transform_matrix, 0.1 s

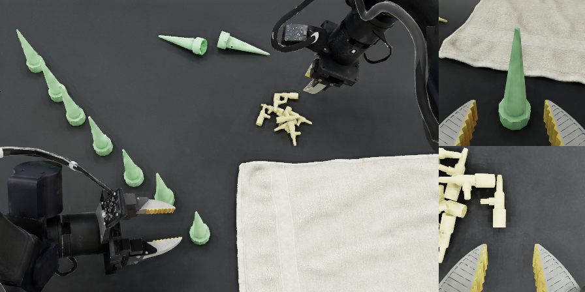R 473 -164 46, 6 33 -94, 98 -20 0, 28. L 217 76 62, 17 -93 -32, -98 -19 1, 43. Camera -15 1 716, 48 0 -88, -4 -100 -2
right matrix: 0.192 0.979 0.064 0.473 0.920 -0.203 0.334 -0.164 0.340 -0.005 -0.940 0.046; gripper: 0.028
left matrix: 0.070 -0.983 0.173 0.217 -0.312 -0.186 -0.932 0.076 0.948 0.011 -0.319 0.062; gripper: 0.043

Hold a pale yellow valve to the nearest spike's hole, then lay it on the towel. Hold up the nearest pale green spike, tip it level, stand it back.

right matrix: 0.193 0.979 0.064 0.472 0.920 -0.203 0.334 -0.163 0.340 -0.006 -0.940 0.045
left matrix: 0.069 -0.983 0.173 0.217 -0.311 -0.186 -0.932 0.076 0.948 0.011 -0.319 0.062; gripper: 0.042
